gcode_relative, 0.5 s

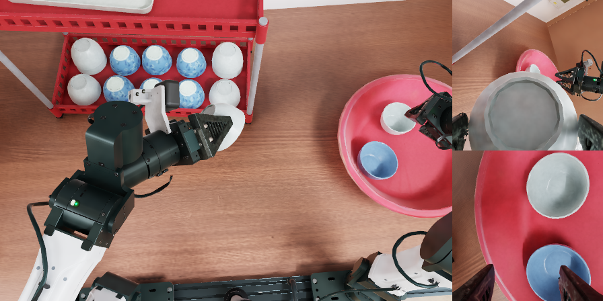R 326 -394 168, 41 21 -89, -56 -71 -43, 46. L 273 47 334, 53 -74 -42, -24 -60 76, 74. Camera 33 38 899, 33 -2 -95, -6 -100 0

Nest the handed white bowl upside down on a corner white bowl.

T1 G91 G1 X17.0 Y-28.1 Z-23.5 A2.5 B11.6 C2.1 S46.3
T2 G91 G1 X46.1 Y29.7 Z-136.2 A26.7 B-15.9 C-6.3 S33.2
